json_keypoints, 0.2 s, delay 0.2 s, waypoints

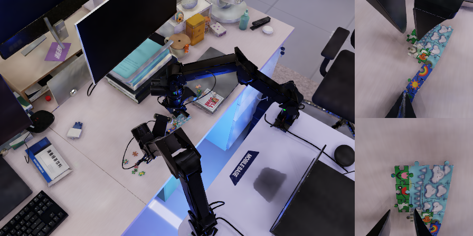R 380 -12 21, -1 1 -100, -98 19 1, 24. L 358 80 13, 24 -73 -64, -95 -31 0, 0. Camera -120 610 1219, 33 -43 -84, -79 -61 0
{"right": {"points": [380.5, -12.9, 141.5, 401.3, -16.2, 21.3, 358.3, -8.0, 21.6]}, "left": {"points": [328.9, 167.9, 89.5, 348.1, 76.8, 13.2, 367.1, 83.0, 13.1]}}

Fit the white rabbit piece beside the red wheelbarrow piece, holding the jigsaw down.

{"right": {"points": [380.4, -13.9, 146.7, 401.5, -16.4, 26.6, 358.2, -7.7, 26.9]}, "left": {"points": [329.1, 166.9, 90.9, 348.1, 76.8, 13.3, 367.0, 83.2, 13.1]}}
